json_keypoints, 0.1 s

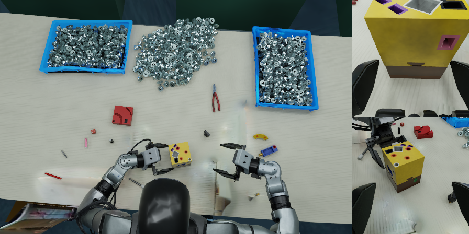R 239 -151 149, 24 91 -35, 97 -26 0, 81. L 244 23 42, 24 -88 -40, -97 -26 -1, 81. Camera 42 -8 1158, 31 1 -95, 7 -100 1
{"right": {"points": [209.6, -259.6, 190.3, 189.8, -137.8, 148.7, 287.6, -163.9, 148.8]}, "left": {"points": [215.4, 129.3, 90.3, 195.4, 10.2, 41.8, 292.9, 36.3, 42.3]}}

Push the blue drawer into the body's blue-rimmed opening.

{"right": {"points": [209.6, -259.6, 190.1, 189.7, -137.6, 148.6, 287.9, -164.1, 148.6]}, "left": {"points": [216.7, 122.9, 85.7, 195.8, 4.1, 36.3, 294.1, 30.3, 36.4]}}
